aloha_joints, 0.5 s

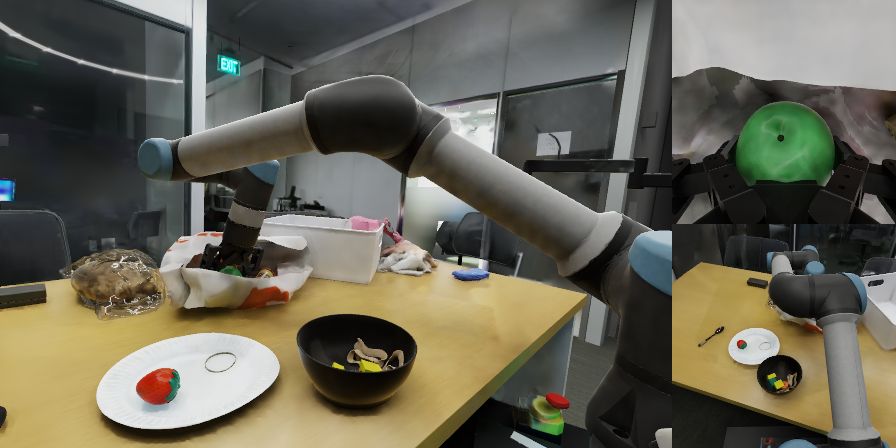R joints -345 -151 -41 119 -93 -162, 735 71 46, 26 12 -96, -2 -99 -13, 73. Camera 89 485 281, 62 -77 -11, -77 -63 6
[-6.021, -2.627, -0.722, 2.070, -1.619, -2.836, 0.86]

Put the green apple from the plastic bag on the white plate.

[-6.024, -2.567, -0.743, 2.030, -1.619, -2.838, 0.39]
